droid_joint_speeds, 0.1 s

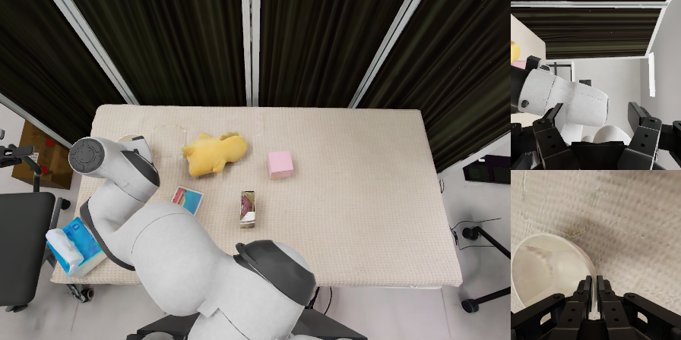R joints 61 57 -13 -71 2 146 76, 531 385 77, 32 15 -94, -86 -37 -35, 5. L joints 43 38 17 -89 -71 47 1, 463 517 351, 21 -98 7, -1 7 100, 65. Camera 220 7 871, 36 0 -93, 3 -100 1

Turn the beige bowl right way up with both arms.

[-0.02, 0.06, 0.01, 0.06, 0.02, 0.00, 0.00, 1.00, -0.01, 0.01, 0.01, 0.04, 0.08, -0.02, 0.00, 0.24]
